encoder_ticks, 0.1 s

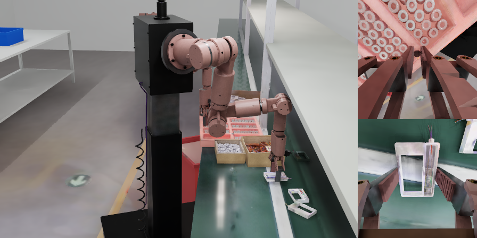R joints -82 115 125 -105 -16 99 -11, 392 -326 27, 1 0 -100, -21 -98 0, 57. L joints -91 -94 142 -120 -3 115 -5, 301 257 63, 0 -1 -100, -88 -47 1, 11. Torso joints 181. Base. Camera -445 -1708 849, 27 90 -34, 96 -29 0
1111,3355,3467,858,1865,3177,1926,57,1008,973,3664,686,2017,3360,1994,11,181,0,0,2048

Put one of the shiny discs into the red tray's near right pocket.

1091,3366,3462,837,1866,3176,2003,45,992,973,3686,703,2005,3352,2025,10,181,0,0,2048
